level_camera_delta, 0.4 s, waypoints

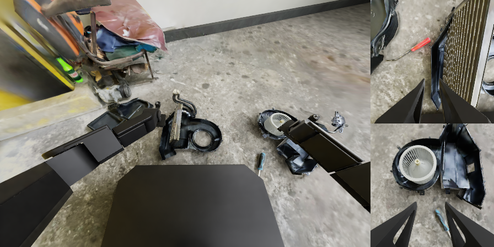R 555 537 251, 45 84 31, 57 0 -82, 57. L -158 592 338, 0 97 24, 100 1 -4, 29. Base. Camera 751, 0 87 50, 100 0 0

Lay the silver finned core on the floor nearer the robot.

R359487515502469511501 L500500500500500500501 B500500500
